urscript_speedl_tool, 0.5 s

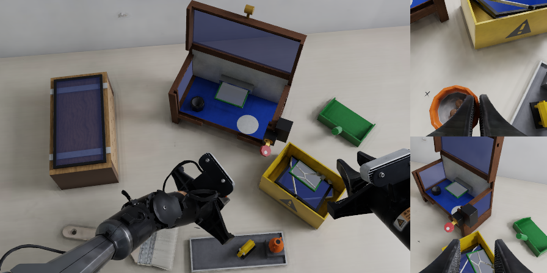R 234 675 289, -32 48 82, 93 1 36, 30. L 31 853 289, 53 77 36, 57 -1 -82, 6. Camera 950, 0 89 45, 100 0 0

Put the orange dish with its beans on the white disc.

speedl(in_tool([0.000, 0.000, 0.000, 0.00, 0.00, 0.00]), a=5) # right
rq_move(176) # right
speedl(in_tool([0.069, -0.070, 0.058, -0.13, 0.01, 0.14]), a=5) # left
rq_move(255) # left
